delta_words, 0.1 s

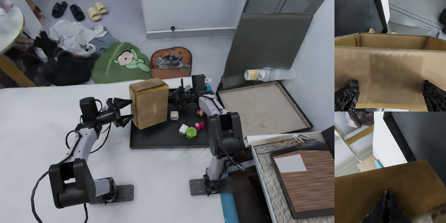R -24 808 507, -91 38 17, 24 80 -55, 2. L -181 766 431, 82 28 50, 4 -90 43, 78. Camera 959, -2 88 48, 100 2 0

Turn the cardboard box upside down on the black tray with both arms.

R left 10 up 26 near 14 tipaway 1 ccw 2 tipleft 3 open 1 L right 13 up 11 away 12 tipnear 9 ccw 4 tipright 4 close 1
